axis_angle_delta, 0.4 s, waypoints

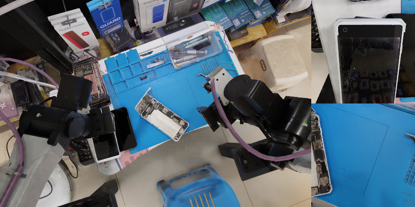R 208 -158 163, 44 26 -86, 42 -91 -6, 90. L 240 186 131, 4 0 -100, -4 -100 0, 90. Camera 156 23 745, 15 -5 -99, -30 -95 0

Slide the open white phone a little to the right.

right position: -0.6 6.2 -3.4; rotation: 0.53 -0.52 0.67 6.9
left position: -0.8 -0.3 -0.8; rotation: 0.12 0.91 0.39 2.5
